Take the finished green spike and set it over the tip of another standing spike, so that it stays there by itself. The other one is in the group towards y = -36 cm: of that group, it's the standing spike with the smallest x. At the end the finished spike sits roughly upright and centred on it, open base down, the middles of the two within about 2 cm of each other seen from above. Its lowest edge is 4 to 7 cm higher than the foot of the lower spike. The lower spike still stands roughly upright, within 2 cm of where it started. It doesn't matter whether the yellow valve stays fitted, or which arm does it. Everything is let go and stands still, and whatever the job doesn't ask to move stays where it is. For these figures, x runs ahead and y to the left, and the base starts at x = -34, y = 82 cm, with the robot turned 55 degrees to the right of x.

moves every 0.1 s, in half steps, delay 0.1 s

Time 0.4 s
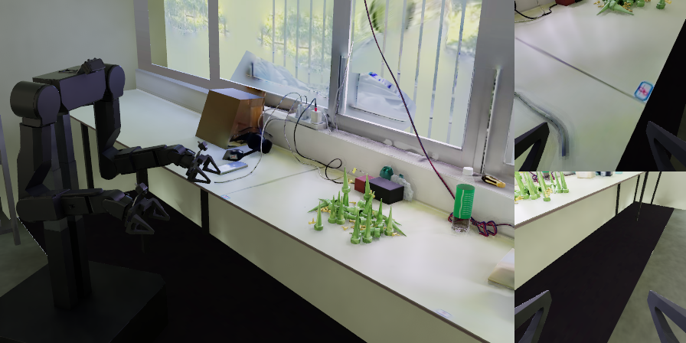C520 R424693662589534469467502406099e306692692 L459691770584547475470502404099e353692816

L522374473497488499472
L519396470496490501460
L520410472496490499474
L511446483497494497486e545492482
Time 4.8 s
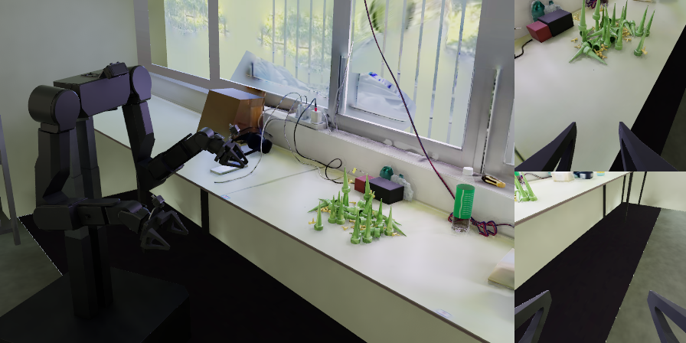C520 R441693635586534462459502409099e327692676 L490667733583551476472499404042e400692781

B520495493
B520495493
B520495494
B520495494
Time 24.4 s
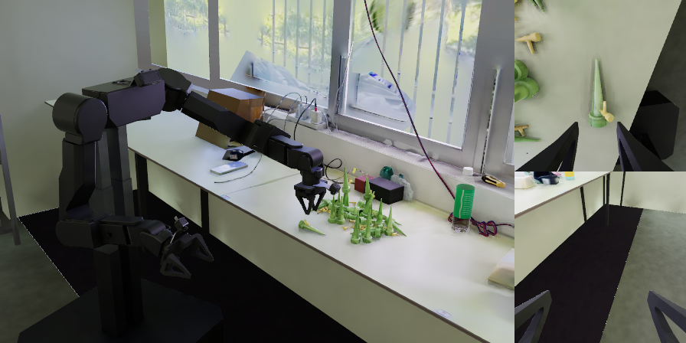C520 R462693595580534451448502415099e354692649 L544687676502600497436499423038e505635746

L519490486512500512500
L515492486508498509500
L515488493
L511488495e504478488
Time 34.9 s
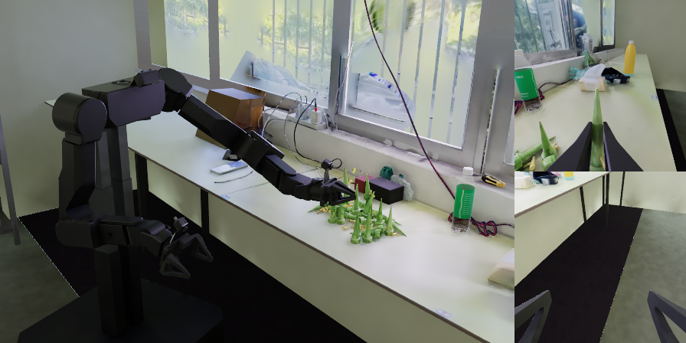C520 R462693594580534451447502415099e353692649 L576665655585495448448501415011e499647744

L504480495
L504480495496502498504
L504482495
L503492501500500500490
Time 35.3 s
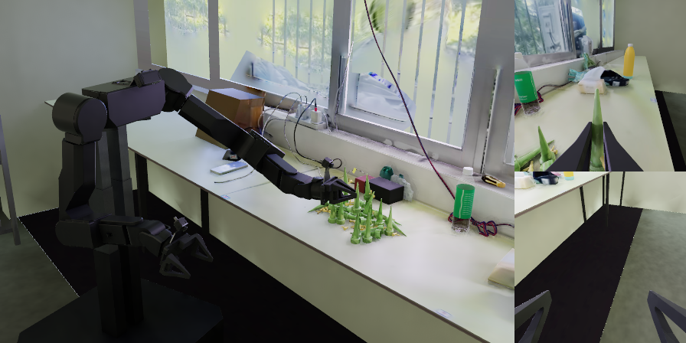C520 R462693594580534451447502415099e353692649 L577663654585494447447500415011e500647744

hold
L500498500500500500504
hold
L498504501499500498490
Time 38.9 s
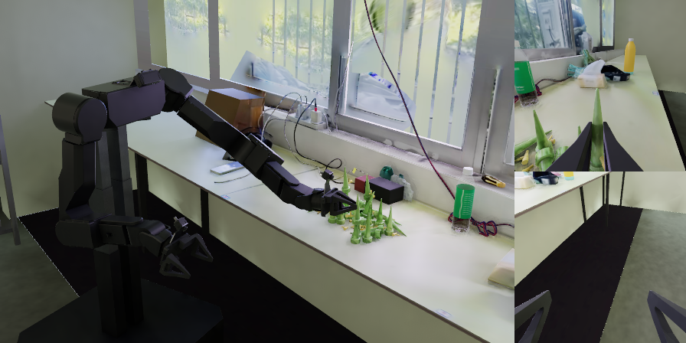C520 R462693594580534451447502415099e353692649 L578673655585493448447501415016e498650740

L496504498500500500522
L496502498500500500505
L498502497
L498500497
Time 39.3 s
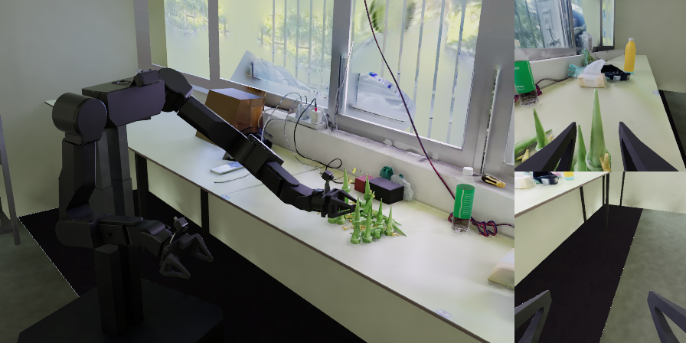C520 R462693594580534451447502415099e353692649 L577673655585493448448501415043e498650740

hold
L480494512
L459488525
L438478526
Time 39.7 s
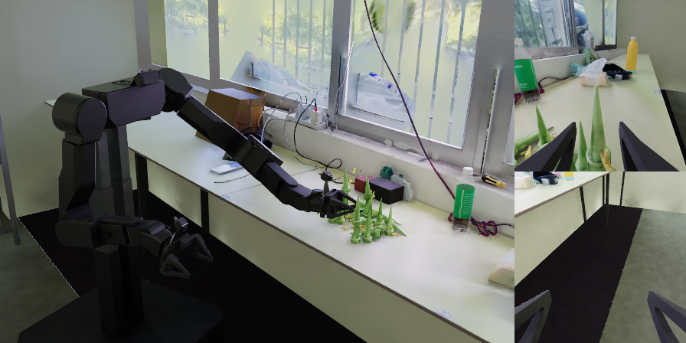C520 R462693594580534451447502415099e353692649 L575674655586494449449501414043e497651742

L448470530
L454466521496504498500
L461468512496504498500
L473476505498504497500
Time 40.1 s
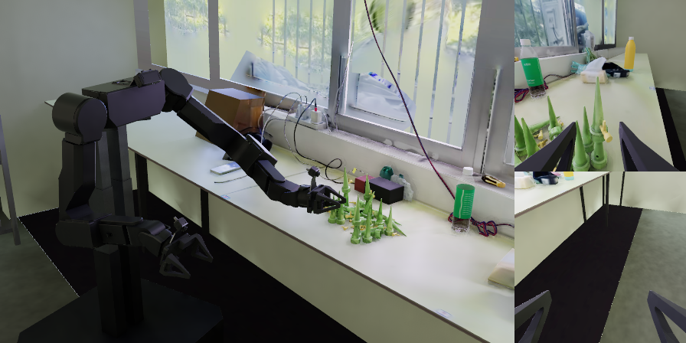C520 R462693594580534451447502415099e353692649 L566672661586494449449500414043e495654751

L480482510
L483482515
L482484516
L484484512
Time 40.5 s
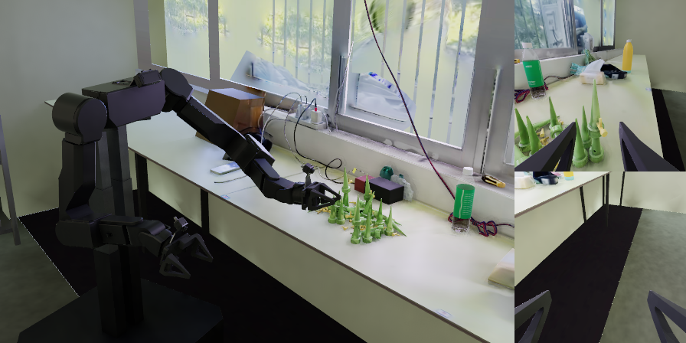C520 R462693594580534451447502415099e353692649 L562671662585494448448500414043e494654755

L485482509
L485484509e494506520
L484486512e492506521
L488490512
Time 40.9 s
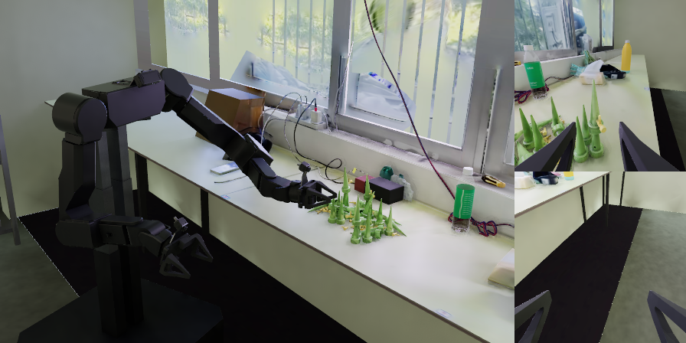C520 R462693594580534451447502415099e353692649 L560670664585494448448501415043e494655757

L495484508
L501480506
L501482506
L501482506
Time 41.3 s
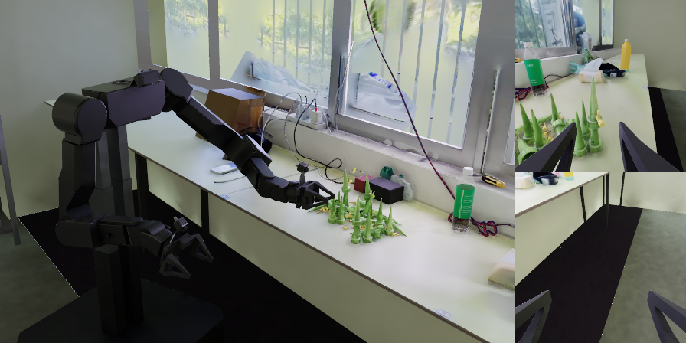C520 R462693594580534451447502415099e353692649 L558670664585494447447500415043e493656758

L503488505
L501492502
L500494500
L502494499
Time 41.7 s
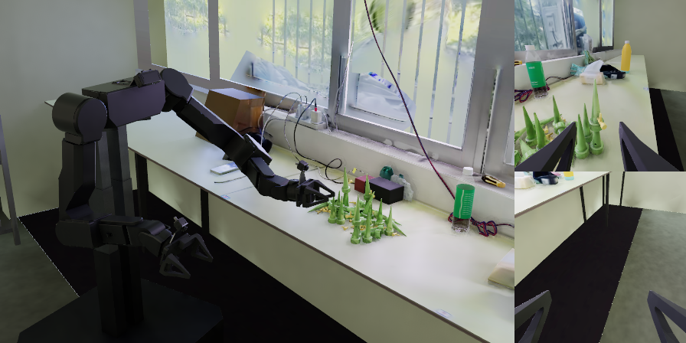C520 R462693594580534451447502415099e353692649 L558669665585493447447500415043e493655759

L502496499
hold
hold
hold
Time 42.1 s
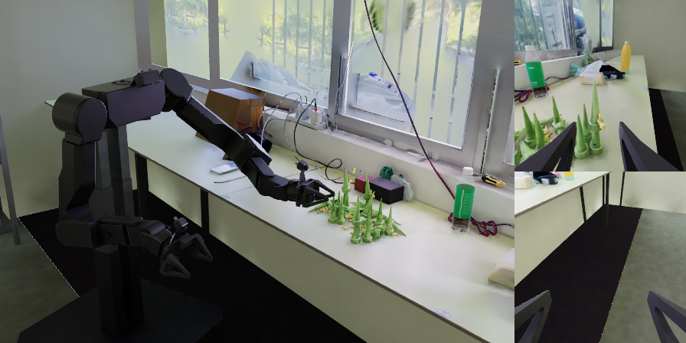C520 R462693594580534451447502415099e353692649 L558669665585493447447500415043e493655759

hold
hold
hold
hold
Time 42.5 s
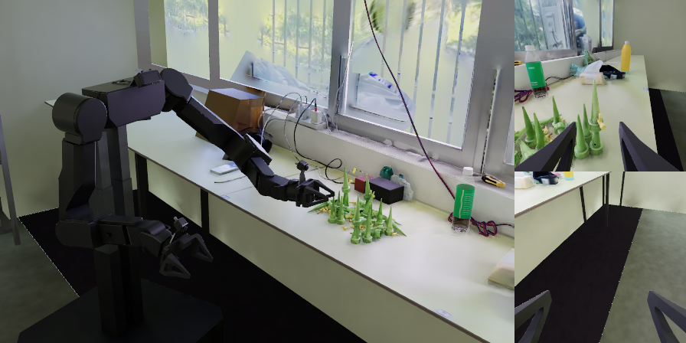C520 R462693594580534451447502415099e353692649 L558669665585493447447500415043e493655759

hold
hold
hold
hold
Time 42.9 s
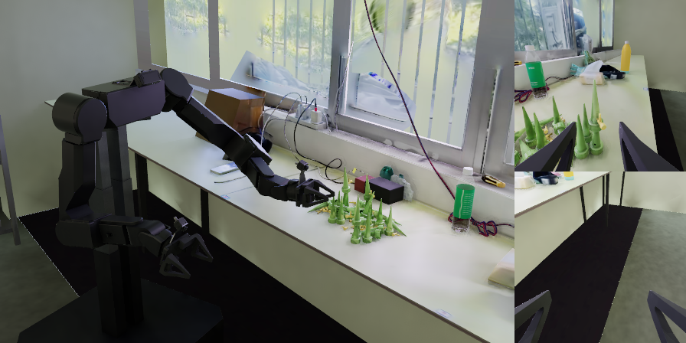C520 R462693594580534451447502415099e353692649 L558669665585493447447500415043e493655759

done
